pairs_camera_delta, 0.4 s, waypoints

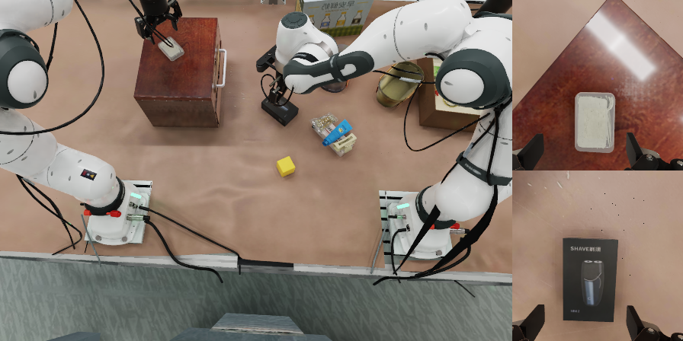R 103 -268 1133, 1 36 93, 67 -69 26, 88. L -304 -445 1014, -5 35 94, 75 -61 26, 88. Camera 1080, 0 -34 -94

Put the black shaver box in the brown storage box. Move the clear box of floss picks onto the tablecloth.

R: position x=-8 y=-5 z=+9 rotation rx=+1.6 ry=+0.2 rz=+0.5 grip=+1 | L: position x=+6 y=-4 z=+2 rotation rx=+0.4 ry=+3.0 rz=+0.0 grip=+1
